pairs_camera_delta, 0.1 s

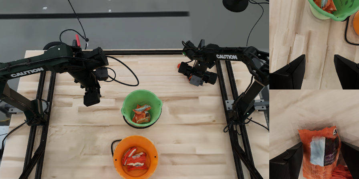R 302 -51 1138, 1 41 91, -92 -36 17, 49. L -140 6 876, 31 45 84, 17 84 -51, 36. Camera 1040, 0 -39 -92

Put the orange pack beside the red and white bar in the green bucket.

R: position x=+0 y=+0 z=+0 rotation rx=-0.2 ry=+0.2 rz=-0.1 grip=-43
